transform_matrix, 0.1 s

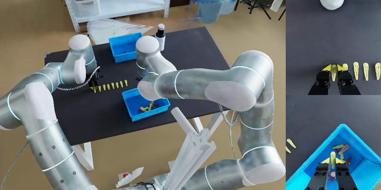R 524 -39 73, -2 -1 -100, -66 -75 2, 11. L 679 248 13, 0 0 -100, -4 -100 0, 12. Camera -108 146 1091, 52 -13 -85, -25 -97 0
right matrix: 0.750 -0.661 -0.017 0.524 -0.661 -0.750 -0.012 -0.039 -0.005 0.020 -1.000 0.073; gripper: 0.011
left matrix: 0.999 -0.042 -0.003 0.679 -0.042 -0.999 -0.003 0.248 -0.003 0.003 -1.000 0.013; gripper: 0.012

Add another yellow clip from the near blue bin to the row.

right matrix: 0.752 -0.659 -0.001 0.529 -0.659 -0.752 0.000 -0.035 0.000 0.001 -1.000 0.099; gripper: 0.005
left gripper: 0.007
